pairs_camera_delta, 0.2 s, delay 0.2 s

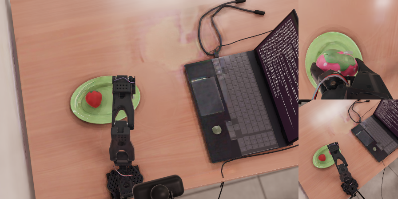R -76 5 1461, 0 41 91, 23 89 -40, 73. Camera 1423, 0 -36 -93

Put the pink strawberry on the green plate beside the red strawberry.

position x=-20 y=-6 z=+17 rotation rx=-0.9 ry=-0.2 rz=-1.3 grip=-40
